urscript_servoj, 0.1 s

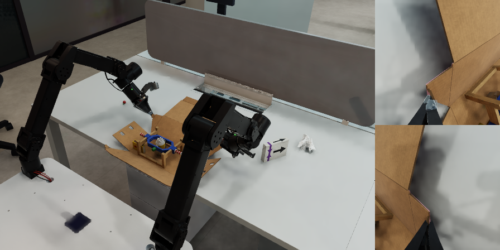R joints -3 118 77 -23 -44 -6, 457 -202 58, 35 68 -65, 36 -73 -58, 3. L joints -5 126 94 -40 39 9, 465 156 61, 18 -65 -74, -40 -73 55, 0. Camera -411 -663 833, 67 48 -57, 58 -81 0
servoj([-0.0556, 2.0518, 1.3443, -0.3952, -0.7674, -0.1051]) # right
rq_move(248) # right
servoj([-0.0821, 2.1968, 1.6357, -0.6990, 0.6805, 0.1626]) # left
rq_move(255) # left

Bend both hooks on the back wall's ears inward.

servoj([0.0167, 1.9061, 1.1741, -0.1969, -0.5455, -0.0010]) # right
rq_move(255) # right
servoj([-0.1410, 2.0462, 1.4547, -0.4871, 0.4931, 0.0319]) # left
